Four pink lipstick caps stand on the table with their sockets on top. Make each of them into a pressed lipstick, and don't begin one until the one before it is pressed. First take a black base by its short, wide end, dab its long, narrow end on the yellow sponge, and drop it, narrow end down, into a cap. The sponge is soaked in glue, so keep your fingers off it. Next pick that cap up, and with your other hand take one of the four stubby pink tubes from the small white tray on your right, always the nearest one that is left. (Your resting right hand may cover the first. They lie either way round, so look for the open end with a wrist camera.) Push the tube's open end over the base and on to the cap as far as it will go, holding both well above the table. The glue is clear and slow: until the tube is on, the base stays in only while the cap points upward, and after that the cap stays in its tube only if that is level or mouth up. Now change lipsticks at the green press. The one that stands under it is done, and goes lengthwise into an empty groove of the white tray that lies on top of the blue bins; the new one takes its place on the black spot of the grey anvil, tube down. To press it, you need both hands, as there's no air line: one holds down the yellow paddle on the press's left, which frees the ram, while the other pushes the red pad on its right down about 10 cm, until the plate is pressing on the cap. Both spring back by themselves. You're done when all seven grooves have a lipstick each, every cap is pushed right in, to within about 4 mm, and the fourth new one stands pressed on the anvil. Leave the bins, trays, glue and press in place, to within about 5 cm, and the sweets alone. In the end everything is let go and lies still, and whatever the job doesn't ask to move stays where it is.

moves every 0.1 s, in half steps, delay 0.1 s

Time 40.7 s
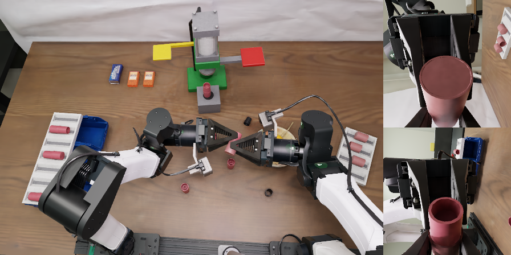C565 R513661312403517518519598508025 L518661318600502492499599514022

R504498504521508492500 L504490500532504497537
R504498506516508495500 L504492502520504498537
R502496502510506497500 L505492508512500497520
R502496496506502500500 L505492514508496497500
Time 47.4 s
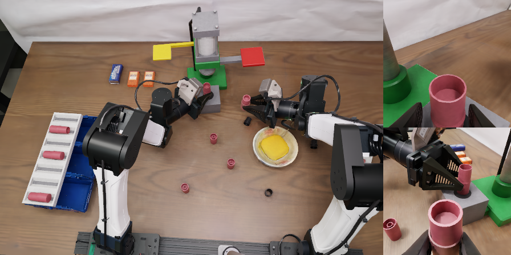C565 R527684354413530539541500591025 L502694375575519563564500423031

L500500500498500500495
L500500500500500500495
L500500500500500500495
L500500498500500500505
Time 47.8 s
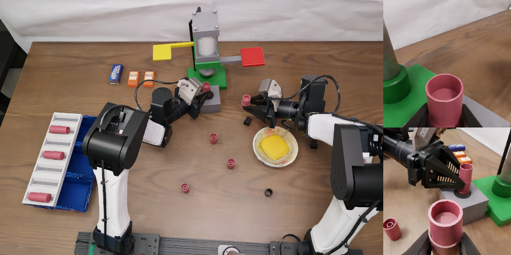C565 R527684354413530539541500591025 L502694375575520563564500423024

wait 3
L496488498502500500500
L494476498504500498500
L464466475
L434456451504498498500
R500500500 L402448430489484493500
R498502500 L384442425479472488500
R487502507500506500500 L376440426466458483500
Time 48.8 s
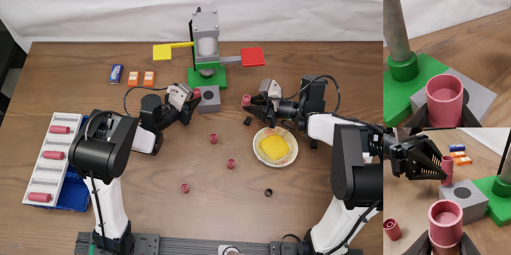C565 R527684354413530539541500591025 L492692367572523565568495427024

R473504514502512500500 L368446428458446479500
R454514524498524502500 L360452431454438476500
R434532525490532505500 L356454433454434476500
R426546530482540505500 L356458433454432476500
